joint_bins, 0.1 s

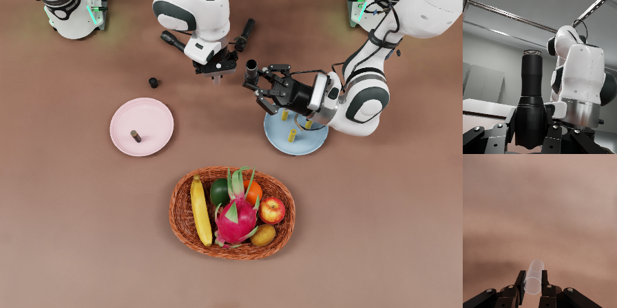R joints 29 22 33 -124 -19 141 65, 258 -29 88, 1 -1 -100, 19 -98 1, 23. L joints -9 32 -14 -127 -101 81 147, 386 67 274, -22 -91 35, -94 30 16, 37. Camera 856 33 1050, -33 -2 -94, 0 100 -2

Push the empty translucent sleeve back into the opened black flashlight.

125 123 131 130 132 122 115 1 128 128 128 128 128 128 128 0
